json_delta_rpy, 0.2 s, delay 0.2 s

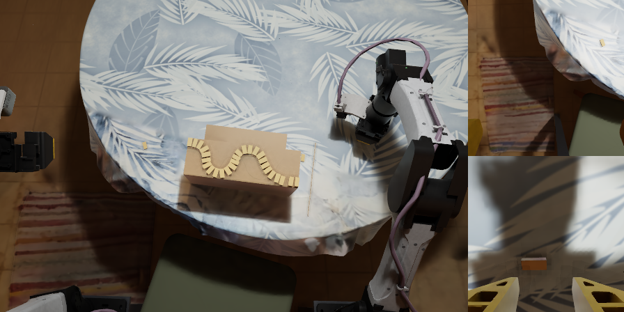R 453 -357 37, 4 -1 -100, 92 -38 4, 36. L 276 358 308, 45 1 -90, 0 -100 -2, 94. Camera 30 -31 910, 37 1 -93, 2 -100 0

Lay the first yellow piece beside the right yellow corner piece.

{"right": {"position": {"x": -1.4, "y": 0.1, "z": -4.1}, "rotation": {"roll": -0.2, "pitch": 0.7, "yaw": 0.1}, "grip": 0.39}}
